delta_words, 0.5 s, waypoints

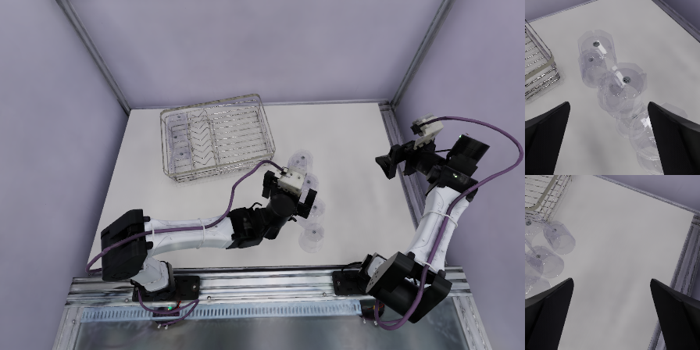R 347 668 463, -43 34 84, 89 0 46, 90. L 73 729 388, 44 24 86, 89 2 -46, 89. Camera 947, -2 86 51, 100 2 0

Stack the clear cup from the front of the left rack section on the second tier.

R right 0 open 1 L left 183 down 32 away 94 tipnear 12 cw 15 tipleft 17 open 1
